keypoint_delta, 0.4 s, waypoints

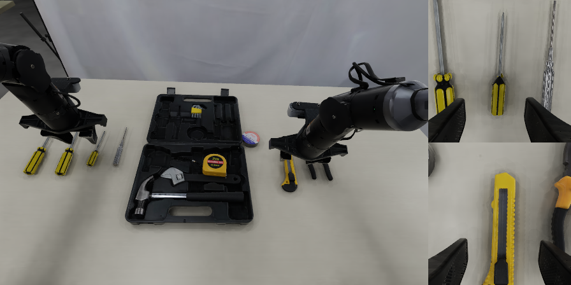R 222 416 326, 4 95 32, 99 -1 -10, 58. L -304 392 350, -2 98 21, 100 0 8, 49. Camera 472, 3 75 66, 100 -4 0

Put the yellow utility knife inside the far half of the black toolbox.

R500500500495500500504500500 L483451446509495523487495521
